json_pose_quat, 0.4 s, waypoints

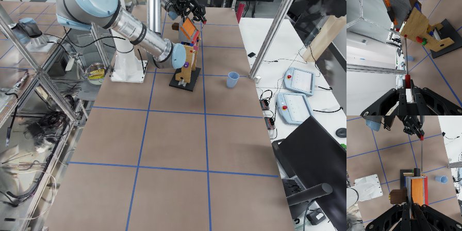R 413 -19 449, 4 -3 -100, 97 -26 4, 7. L 572 244 312, 59 -68 -43, -48 14 -87, 17. Camera 414 -1141 1008, -3 58 -82, 100 6 0
{"right": {"position": [0.413, -0.019, 0.449], "rotation": [0.022, 0.793, 0.609, 0.006], "gripper": 0.007}, "left": {"position": [0.572, 0.244, 0.312], "rotation": [0.116, -0.402, 0.745, -0.520], "gripper": 0.017}}

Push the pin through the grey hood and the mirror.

{"right": {"position": [0.412, -0.019, 0.443], "rotation": [0.023, 0.793, 0.609, 0.006], "gripper": 0.000}, "left": {"position": [0.572, 0.243, 0.312], "gripper": 0.000}}
